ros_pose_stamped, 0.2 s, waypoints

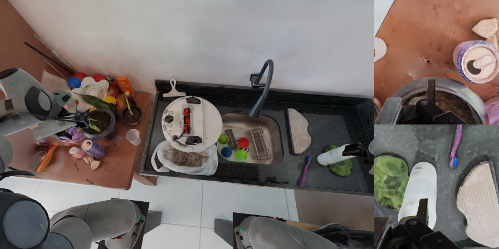R 311 -612 287, 16 -6 -98, 33 94 0, 75. L 316 531 229, -13 -12 -98, -52 86 -4, 75. Camera 66 18 949, 44 5 -90, 10 -99 0
right_pose: {position: {x: 0.3114, y: -0.6121, z: 0.2874}, orientation: {x: 0.167, y: 0.982, z: -0.014, w: 0.086}}
right_gripper: {position: 0.0751}
left_pose: {position: {x: 0.3165, y: 0.5311, z: 0.2295}, orientation: {x: 0.266, y: -0.960, z: 0.041, w: 0.077}}
left_gripper: {position: 0.0751}

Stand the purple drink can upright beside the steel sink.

right_pose: {position: {x: 0.3115, y: -0.6121, z: 0.2872}, orientation: {x: 0.166, y: 0.982, z: -0.014, w: 0.087}}
right_gripper: {position: 0.0753}
left_pose: {position: {x: 0.3199, y: 0.5540, z: 0.2280}, orientation: {x: 0.264, y: -0.961, z: 0.022, w: 0.083}}
left_gripper: {position: 0.0755}
